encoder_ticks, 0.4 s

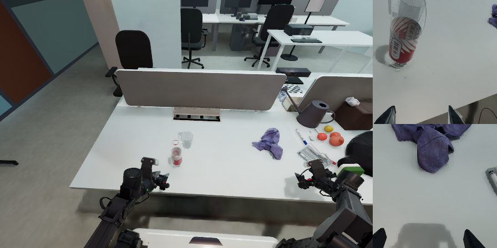R joints -46 84 53 -19 -39 -51, 331 -496 127, 78 7 -62, 24 -95 19, 69. L joints -14 39 39 -30 16 -13, 251 196 206, 72 -45 -52, -31 -89 34, 46. Camera -58 77 851, 70 3 -72, 5 -100 0
1522,3001,2655,1829,1603,1464,69,1893,2497,2491,1702,2225,1905,46

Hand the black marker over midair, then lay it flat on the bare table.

1506,3143,2850,1694,1656,1350,68,1857,2592,2576,1688,2290,1872,45
